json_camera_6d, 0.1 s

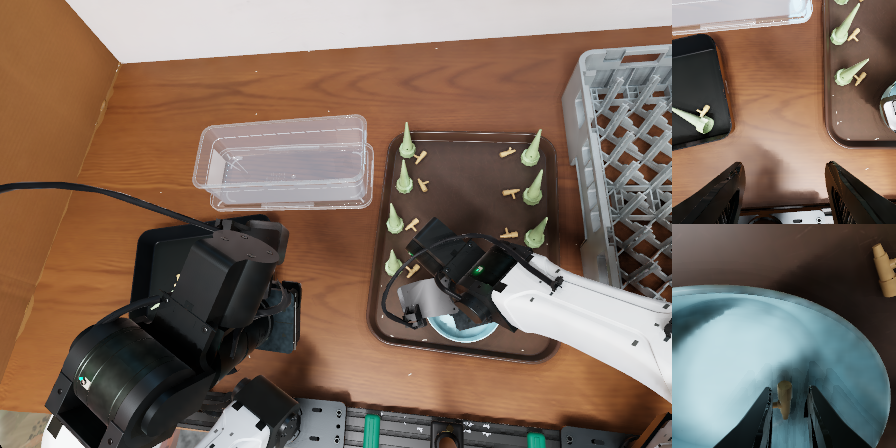R 200 107 707, 13 17 98, -26 -95 20, 18. L -68 85 536, 25 -13 96, 97 7 -24, 43. Camera 754, -19 -38 -91
{"right": {"position": [0.200, 0.107, 0.707], "rotation": [-0.958, 0.276, 0.079, -0.257, -0.947, 0.196], "gripper": 0.018}, "left": {"position": [-0.068, 0.085, 0.536], "rotation": [0.040, -0.989, -0.144, 0.968, 0.074, -0.239], "gripper": 0.043}}

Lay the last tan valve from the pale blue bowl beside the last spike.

{"right": {"position": [0.204, 0.112, 0.720], "rotation": [-0.957, 0.278, 0.086, -0.256, -0.944, 0.209], "gripper": 0.019}, "left": {"position": [-0.068, 0.085, 0.536], "rotation": [0.040, -0.989, -0.144, 0.968, 0.074, -0.238], "gripper": 0.044}}
